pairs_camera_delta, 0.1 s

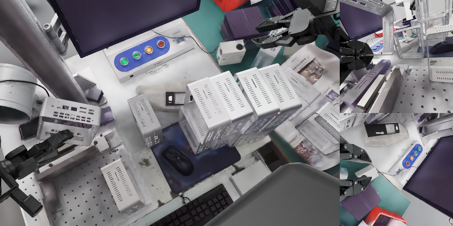R 261 -232 735, -59 -6 81, 34 -93 17, 36. L -291 64 715, 58 -46 67, -45 51 74, 3. Camera 811, 0 -38 -93

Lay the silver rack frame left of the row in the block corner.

R: position x=-1 y=+3 z=-13 rotation rx=+0.9 ry=+2.9 rz=-9.8 grip=-2 | L: position x=-3 y=+28 z=-5 rotation rx=-4.7 ry=+1.6 rz=-8.2 grip=-3
